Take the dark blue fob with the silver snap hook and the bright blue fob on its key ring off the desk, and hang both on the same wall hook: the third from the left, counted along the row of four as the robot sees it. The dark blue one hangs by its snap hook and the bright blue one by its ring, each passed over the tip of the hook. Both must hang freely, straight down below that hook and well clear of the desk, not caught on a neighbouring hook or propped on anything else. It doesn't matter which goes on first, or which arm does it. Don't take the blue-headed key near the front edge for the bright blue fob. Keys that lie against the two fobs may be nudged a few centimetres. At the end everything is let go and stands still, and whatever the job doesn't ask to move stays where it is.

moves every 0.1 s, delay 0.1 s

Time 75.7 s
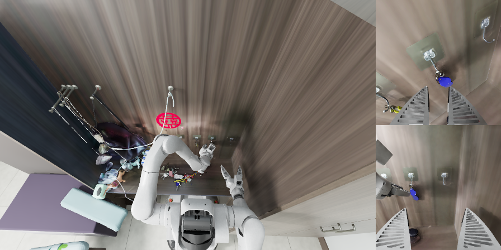C552 R575778371501534594600502498118e550740208 L539790418521563575582530452043e480662345

L496495488501501500509
L491492479501500500509
L490490478500500500505
L496492487
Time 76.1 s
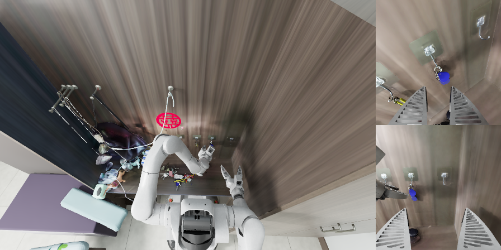C552 R575778371501534594600502498118e550740208 L536789411521563575582530451052e481660343

L496493491501500500508e507491490
L496494489501500500508e510491489
L496495489501501500505
L497496491
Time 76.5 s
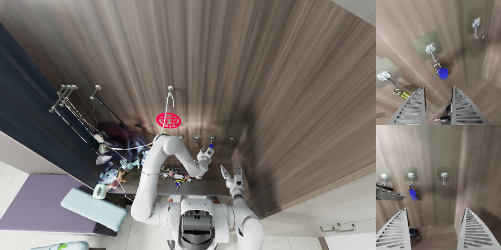C552 R575778371501534594600502498118e550740208 L535787407521563575582530452058e482657341

L497496493
L498496494
L499496495e508493490
L499496495e509493489
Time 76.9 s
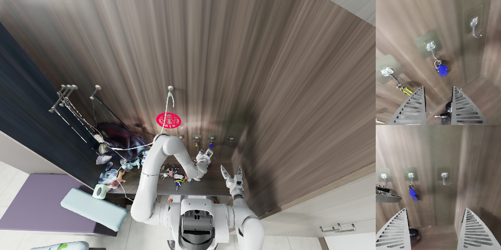C552 R575778371501534594600502498118e550740208 L533786404521563575582530451058e482656340

L498496496
L497497496
L498498498
hold
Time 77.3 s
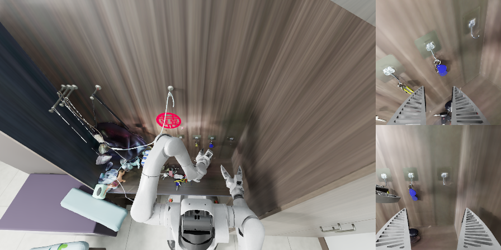C552 R575778371501534594600502498118e550740208 L533785403522562575582530451058e484654337

hold
hold
hold
hold
hold
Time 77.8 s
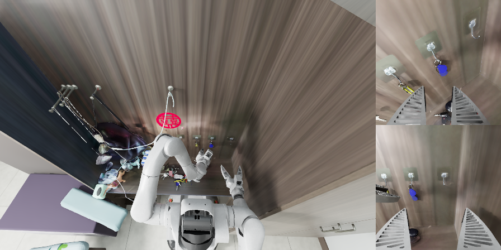C552 R575778371501534594600502498118e550740208 L533785403522562575582530451058e484654337

hold
hold
hold
hold
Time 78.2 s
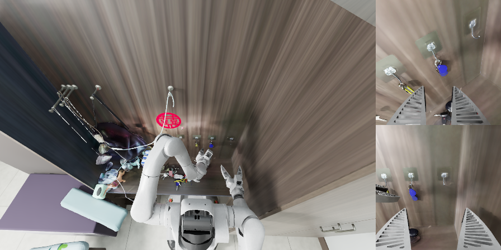C552 R575778371501534594600502498118e550740208 L533785403522562575582531451058e484654337

hold
hold
hold
hold
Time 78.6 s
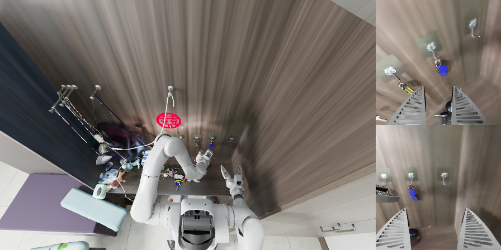C552 R575778371501534594600502498118e550740208 L533785403522562575582531451058e484654337

done
